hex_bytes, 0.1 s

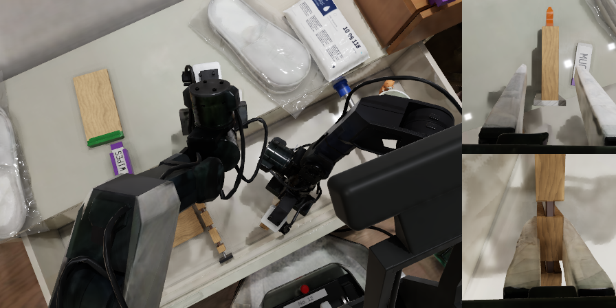R 119 889 44, -20 94 -28, -81 1 59, 18. L -39 660 221, -9 76 64, 99 0 14, 43. Camera 762, 0 98 19, 100 0 0

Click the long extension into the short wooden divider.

800800800800800800FFF8008008008008008008E2
